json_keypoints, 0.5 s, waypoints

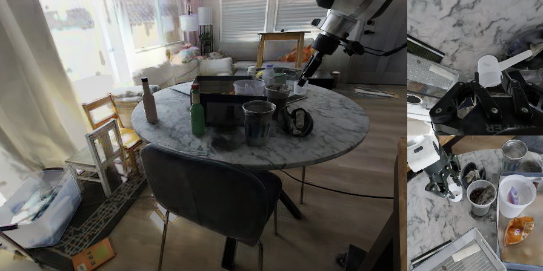R 484 -229 136, 35 13 -93, -29 96 2, 47. Camera 275 576 338, 58 -65 -49, -76 -65 -5
{"arm": {"points": [442.0, -244.1, 247.4, 493.7, -260.6, 135.3, 474.5, -196.7, 136.9]}}

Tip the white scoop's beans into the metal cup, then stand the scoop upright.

{"arm": {"points": [420.8, -187.8, 267.9, 460.2, -197.9, 154.3, 458.6, -171.5, 154.4]}}
